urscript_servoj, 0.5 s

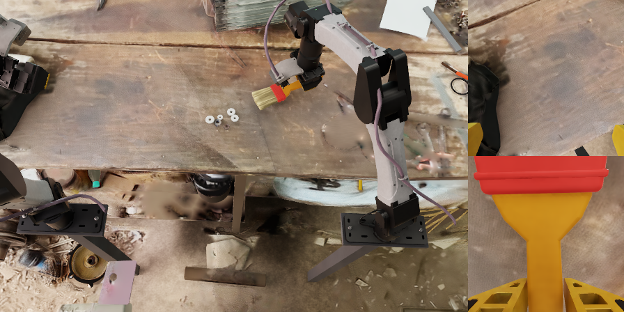R joints 26 135 116 -73 1 -89, 404 -205 46, -3 -3 -100, 90 43 -3, 24. L joints 26 73 80 -75 27 45, 269 449 252, 48 -25 -84, -42 -91 4, 94. Camera -253 -15 1011, 40 0 -92, 3 -100 2
servoj([0.4554, 2.3551, 2.0205, -1.2770, 0.0216, -1.5524]) # right
rq_move(190) # right
servoj([0.4464, 1.2823, 1.3905, -1.3174, 0.4632, 0.7903]) # left
rq_move(1) # left

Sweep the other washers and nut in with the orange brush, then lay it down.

servoj([0.4418, 2.3371, 2.0148, -1.2765, -0.0257, -1.5731]) # right
rq_move(255) # right
rq_move(0) # left
